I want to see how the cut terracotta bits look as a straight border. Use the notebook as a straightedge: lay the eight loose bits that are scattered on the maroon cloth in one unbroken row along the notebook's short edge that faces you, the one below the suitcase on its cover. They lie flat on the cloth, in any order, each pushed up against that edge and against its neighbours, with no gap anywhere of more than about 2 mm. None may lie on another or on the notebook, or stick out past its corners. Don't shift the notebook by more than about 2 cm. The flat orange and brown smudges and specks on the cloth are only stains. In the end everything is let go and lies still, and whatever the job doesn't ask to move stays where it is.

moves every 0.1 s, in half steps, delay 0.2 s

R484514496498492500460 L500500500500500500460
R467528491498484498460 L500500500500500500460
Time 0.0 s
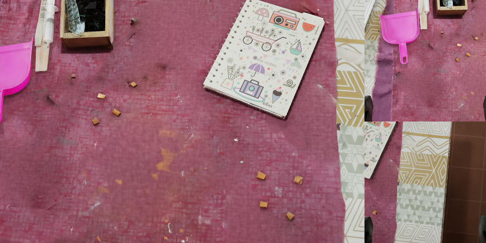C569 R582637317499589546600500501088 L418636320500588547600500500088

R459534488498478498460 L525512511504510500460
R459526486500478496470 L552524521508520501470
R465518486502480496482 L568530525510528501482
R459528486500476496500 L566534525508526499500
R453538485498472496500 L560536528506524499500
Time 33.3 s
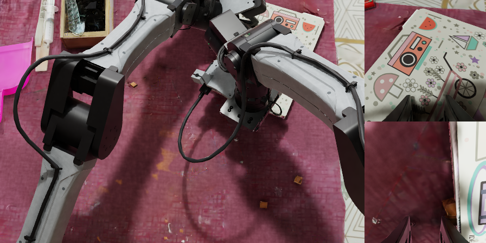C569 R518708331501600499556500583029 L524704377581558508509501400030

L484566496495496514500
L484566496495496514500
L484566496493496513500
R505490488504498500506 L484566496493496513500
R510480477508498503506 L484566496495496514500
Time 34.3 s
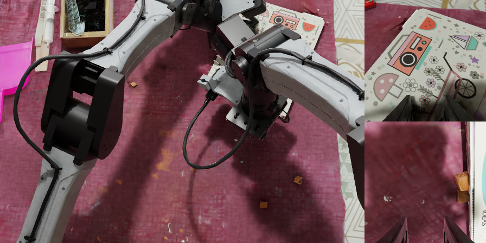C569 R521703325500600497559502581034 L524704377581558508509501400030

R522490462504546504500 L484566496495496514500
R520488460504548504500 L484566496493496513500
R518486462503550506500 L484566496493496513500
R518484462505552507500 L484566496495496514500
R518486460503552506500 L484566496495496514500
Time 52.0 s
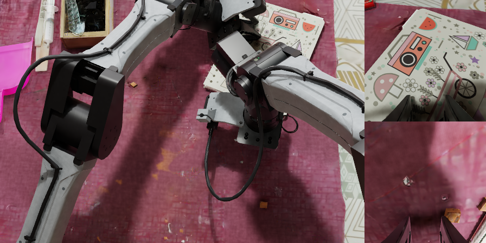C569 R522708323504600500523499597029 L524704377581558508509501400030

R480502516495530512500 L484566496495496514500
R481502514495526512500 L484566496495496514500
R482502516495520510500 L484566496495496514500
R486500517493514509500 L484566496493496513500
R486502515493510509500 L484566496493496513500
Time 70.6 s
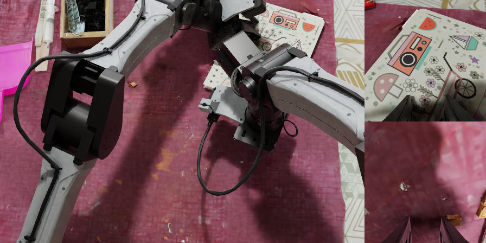C569 R521708322499600499540502592029 L524704377581558508509501400030

R503506510498520498500 L484566496493496513500
R503506512500522498500 L484568496493496513500
R507502509500510500500 L484566496495496514500
R512500505500494500500 L484566496495496514500
R512500505500492498500 L484568496493496513500
R506500503500492500500 L484566496493496513500
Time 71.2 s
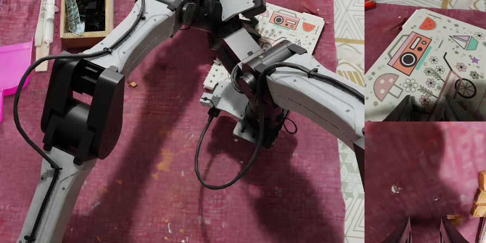C569 R522708323499600498545502589029 L524704377581558508509501400030

L484566496495496514500
L484566496495496514500
L484566496493496513500
L484568496493496513500
L484566496495496514500
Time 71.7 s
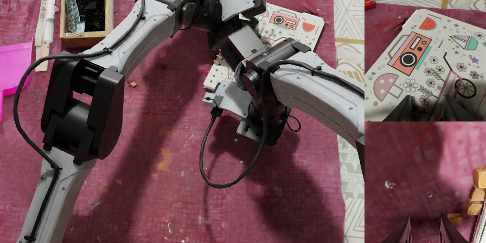C569 R523708324499600499542502591029 L524704377581558508509501400030

L484566496495496514500
R502500498500492498500 L484566496493496513500
R506502501500484496500 L484566496493496513500
R505502507500484496500 L484566496495496514500
R505500513500490496500 L484566496495496514500
R504500517500494498500 L484568496493496513500
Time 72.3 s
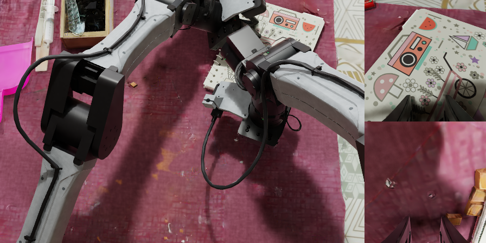C569 R523708324500600499537501593029 L524704377581558508509501400030

R502500518 L484566496495496514500
R502498516 L484566496495496514500
R501498512500510498500 L484566496493496513500
R501498508500524498500 L484566496493496513500
R501500510500522498500 L484566496495496514500
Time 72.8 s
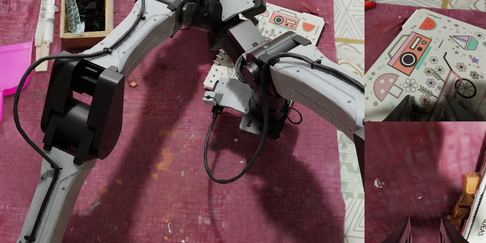C569 R523708327500600498535501594029 L524704377581558508509501400030

R501500510500518498500 L484566496495496514500
R501500508502510498500 L484566496493496513500
R502500504500508498500 L484566496493496513500
R500498504 L484566496495496514500
L484566496495496514500
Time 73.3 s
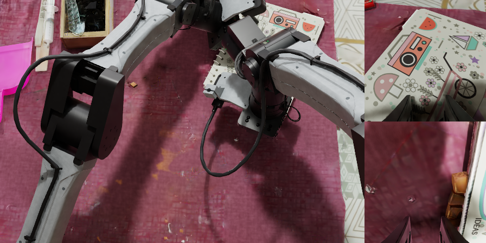C569 R523708328501600498542501591029 L524704377581558508509501400030

L484566496495496514500
L484566496495496514500
L484566496493496513500
L484566496493496513500
L484566496495496514500
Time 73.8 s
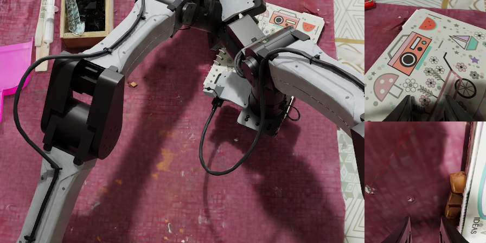C569 R523708328501600498544501590029 L524704377581558508509501400030

L484566496495496514500
L484566496493496513500
L484566496493496513500
R505492488504498502500 L488536495497496512500
R508486479506498503500 L493506493499498512500
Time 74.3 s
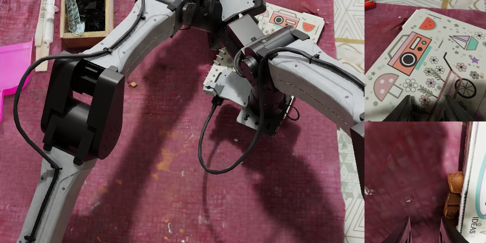C569 R524708328501600498545501589029 L524704377581558508509501400030

R511484473506498503500 L495502493499498512500
R515442467506498503500 L498468496503498510500
R513402469508498505500 L502436498505498507500
R516416504514498518500 L506408501508498503500
R514450546521500530500 L516382504514500497500
R514482546515500528500 L519380508519502494500
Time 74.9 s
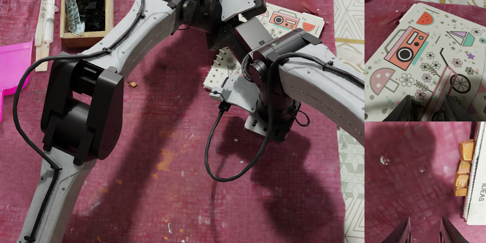C569 R527699324501600500545499589029 L523704375577563506510496401030

R511504529505496527500 L494392501518506500500
R502514522501492528500 L465410490517510508500
R501522526501492530500 L445426486519516512500
R499522510498492522500 L458426500521514506500
R493518505498490520500 L446438493523516510500
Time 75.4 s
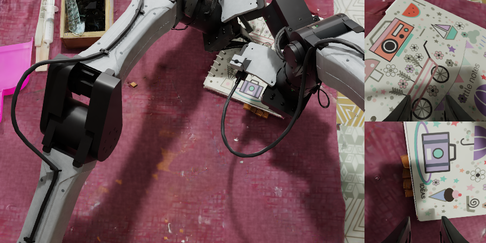C569 R531698339484598514550496587029 L518701369570571500506494400030

R489508511500490522500 L438446480522522516500
R491506513502492520500 L448442479521522514500
R492502519504492522500 L445436483527524515500
R489494529508492525500 L438442476526526517500
R490494523506492521500 L444446480525522515500
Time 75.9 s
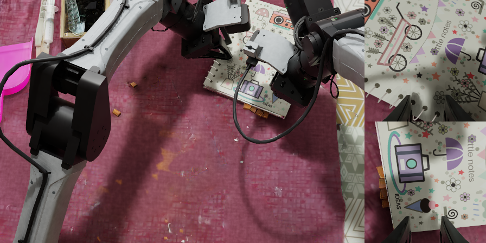C569 R532699344475595517550497587029 L507702362559580493496495400030

R492492537509492527500 L441448482526524517500
R492490556515492536500 L434452473524526520500
R493490552515494534500 L442454478522522516500
R495490552514492538500 L438454482528524517500
R490488559518490542500 L430456479532526519500
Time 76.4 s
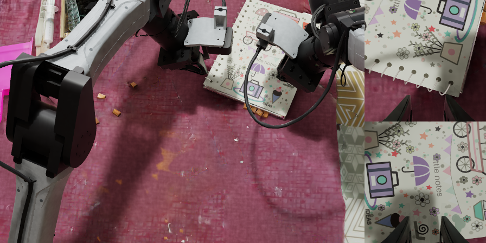C569 R535699354464590525552497586029 L496702355546588490483498401030

R489488545513490533500 L447454491529522515500
R492488541513490533500 L445454490529522515500
R487484551516490538500 L438460480526524519500
R489484547515490536500 L442464480524520517500
R491514513504492524500 L437460484526522517500
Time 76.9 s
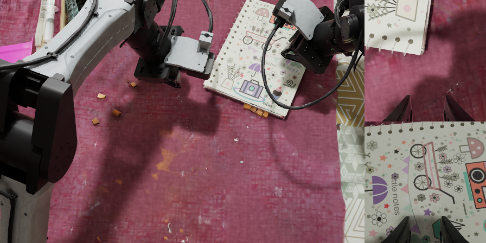C569 R537699368448577535553497585029 L483702347531595493468503405030

R483536486498490518500 L432462479528524519500
R480538476495490514500 L441464482524520517500
R483548464491492509500 L439464482528522519500
R487550467493492507500 L434468477528524519500
R487540471495492508500 L440470480524522517500
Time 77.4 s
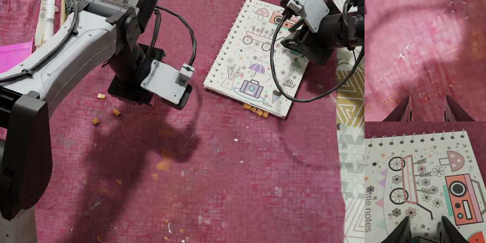C569 R537704370443574536552499585029 L471702339517599499456507411030

R489542469495494508500 L441468486524520517500
R492550463493494505500 L447470489525520515500
R492558459490494503500 L449472485523518514500
R494562455488496501500 L457470492523516510500
R496562457486496499500 L472470499518512506500
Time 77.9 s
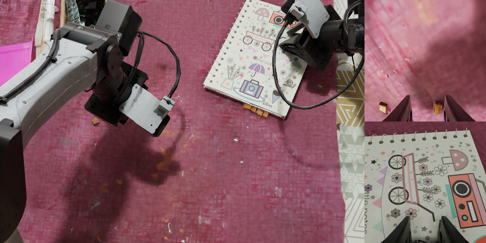C569 R537704370439569539551497586029 L461702333507600507445509417030

R496562457484496494500 L483480508510508503500
R496562457484498494500 L490488517504504502500
R496562457484498494500 L492494519502502502500
R496562457484498494500 L494498520498502502500
R496562457483498492500 L498496524
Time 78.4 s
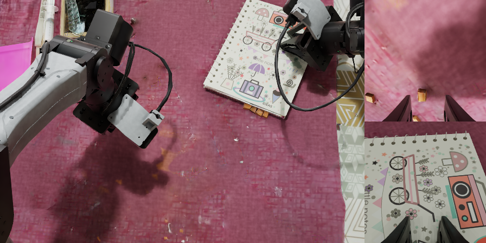C569 R537704370437567539551497586029 L458703332503600509441509420030

R496562457483498492500 L501488528502500498500
R496562457485498492500 L501486528
R496562457485498492500 L499488530504500498500
R496562457483498492500 L499486526
R496562457483498492500 L501482526506502497500
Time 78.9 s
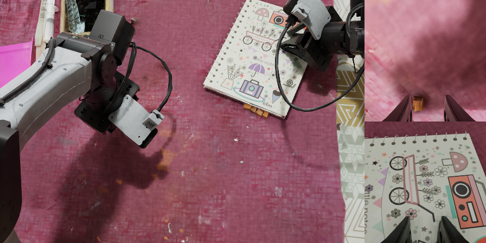C569 R537704370437567539551497586029 L457706333501600504441504419030

R496562457483498492500 L502478522506502497500
R496562457483498492500 L502476524506502497500
R496562457483498492500 L502476524506502497500
R496562457483498492500 L504478524508500497500
R496562457485498492500 L504478522508500497500
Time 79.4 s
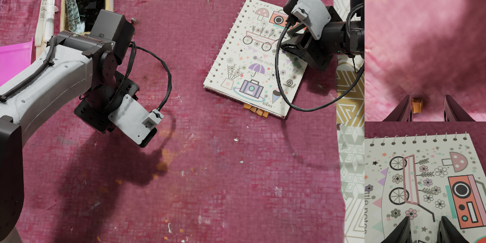C569 R537704370437567539551497586029 L457707333501600504441503420030

R496562457485498492500 L502478522506500497500
R496562457483498492500 L502480520506500497500
R496562457483498492500 L504478522506500497500
R496562457483498492500 L504480522506500497500
R496562457483498492500 L504478522508500497500
R496562457483498492500 L504478522508500497500
R496562457483498492500 L502478520506500497500
R496562457483498492500 L502478520506500497500
R496562457483498492500 L504478522509500495500
R496562457485498492500 L504478522508500497500
R496562457485498492500 L502478520506500497500
R496562457483498492500 L502478520506500497500
R496562457483498492500 L504478522508500497500
R496562457483498492500 L504478522508500497500
R496562457483498492500 L504478520508500497500
R496562457483498492500 L502478520506500497500
R496562457483498492500 L502478520506500497500
R496562457483498492500 L504478522508500497500
R496562457483498492500 L503480530511500495500
R496562457483498492500 L502482538513498493500
R496562457483498492500 L501488534507498495500
R496562457483498492500 L499494530502500498500
R496562457485498492500 L499496526498500498500
R496562457485498492500 L498496524498502498500
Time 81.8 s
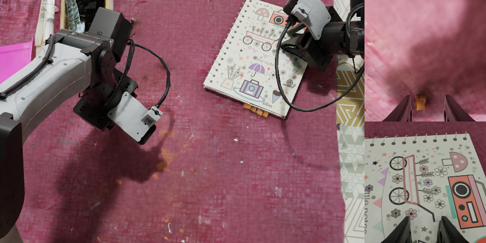C569 R537704370437567540551497586029 L456708335500600503442503419030

R496562457483498492500 L498494524500502498500
R496562457483498492500 L498498522498502498500
R496562457483498492500 L496500522
R496562457483498492500 L496500520
R496562457483498492500 L496500516
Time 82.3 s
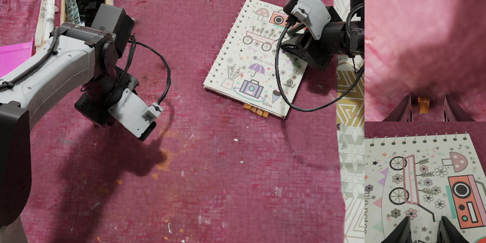C569 R537704370437567540551497586029 L456709336500600500441500419030

R496562457483498492500 L499500514
R496562457483498492500 L498500516
R496562457483498492500 L499500514
R496562457483498492500 L497500514
R496562457483498492500 L497500514
R496562457483498492500 L497500514
R496562457483498492500 L497500514
R496562457485498492500 L497500514
R496562459485498492500 L497500514500500498471
R496562457483498492500 L499500512500500498471
R496562457483498492500 L499502508500500500491
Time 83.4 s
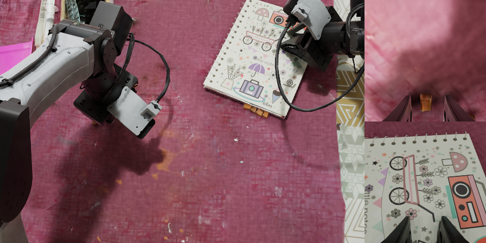C569 R537704370437567540551497586029 L455709337500600500441500419009

R496562457483498492500 L499500508500500500494
R496562457483498492500 L499500506500500498494
R496562457483498492500 L499500508500500498494
R496562457483498492500 L499500506
R496562457483498492500 L499500506
R496562457483498492500 L501462510504500498494
R496562457483498492500 L501424512508500497494
R496562457483498492500 L527432511511500495494
R496562457483498492500 L555448514515498493494
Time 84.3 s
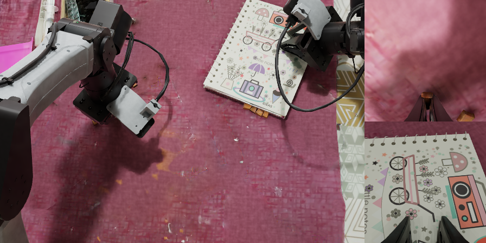C569 R537704370437567540551497586029 L455707335499600496441496419007

R496562457483498492500 L574464503511498495494
R496562457483498492500 L585472496509496495494
R496562457485498492500 L589474497509492495494
R496562459485498492500 L591478493509490495494
R496562457483498492500 L593478493507488495494
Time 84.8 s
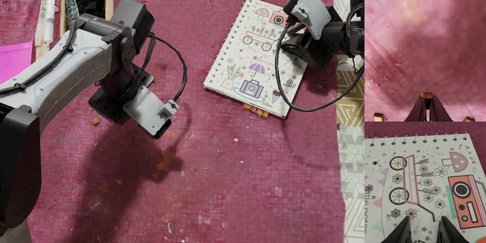C569 R537704370437567540551497586029 L468705334500600499440499420007

R496562457483498492500 L595476491507486493494
R496562457483498492500 L595476493507486493494
R496562457483498492500 L593476491507486493494
R496562457483498492500 L596476489507486493494
R496562457483498492500 L598476488507486493494
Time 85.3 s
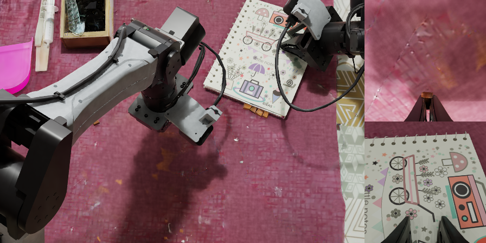C569 R537704370437567540551497586029 L483704330501600501443501418007

R496562457483498492500 L596476487507486493494
R496562457483498492500 L594476489507486493494
R496562457483498492500 L585476490507486493494
R496562457483498492500 L575476493507486493494
R496562457483498492500 L563476494505488494494
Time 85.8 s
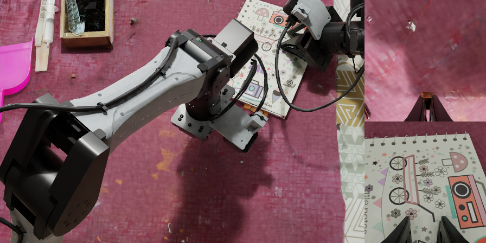C569 R537704370437567540551497586029 L502704326502600502448503415007

R496562457483498492500 L548476499505490494494
R496562457483498492500 L533484511505492494494
R496562457485498492500 L520488518504494496494
R496562457483498492500 L516490522502494498494
R496562457483498492500 L514488521
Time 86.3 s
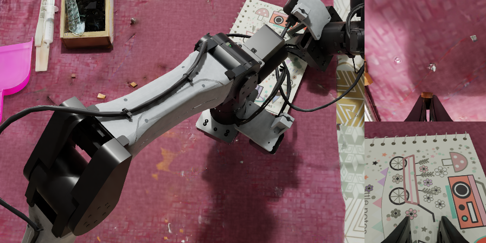C569 R537704370437567540551497586029 L508704326503600502451503413007

R496562457483498492500 L512486525504496496494
R496562457483498492500 L510484523504496496494
R496562457483498492500 L508486523504496496494
R496562457483498492500 L510488523
R496562457483498492500 L510486519
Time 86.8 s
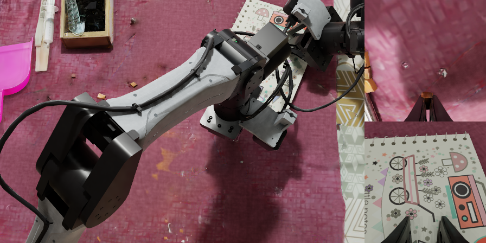C569 R537704370437567540551497586029 L509706328501600501452501412007

R496562457483498492500 L510482517
R496562457483498492500 L509478515504498496494
R496562457483498492500 L509478513504498496494
R496562457483498492500 L509478513505498494494
R496562457483498492500 L509480513505498494494
